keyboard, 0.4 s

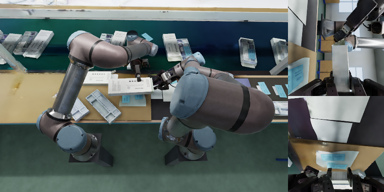R 86 810 529, -70 71 -8, 11 0 -99, 38. L -13 808 554, 18 0 -98, -1 -100 0, 30. Camera 930, 2 87 49, 100 -2 0

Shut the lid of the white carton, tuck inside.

R> a7 r1 s1 x1 L> x30
